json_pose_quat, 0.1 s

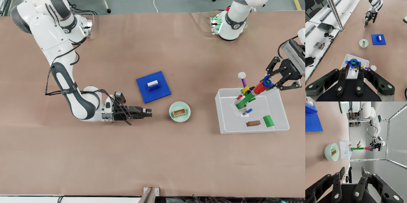R 619 6 179, 2 100 2, 0 -2 100, 58. L 560 469 368, 19 -45 -87, -93 -36 -1, 31. Camera 871 50 1022, -35 -4 -94, 0 100 -4
{"right": {"position": [0.619, 0.006, 0.179], "rotation": [0.008, 0.008, 0.701, 0.713], "gripper": 0.058}, "left": {"position": [0.560, 0.469, 0.368], "rotation": [0.137, 0.797, -0.549, 0.211], "gripper": 0.031}}

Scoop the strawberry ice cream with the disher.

{"left": {"position": [0.554, 0.464, 0.381], "rotation": [0.149, 0.800, -0.542, 0.210], "gripper": 0.000}}
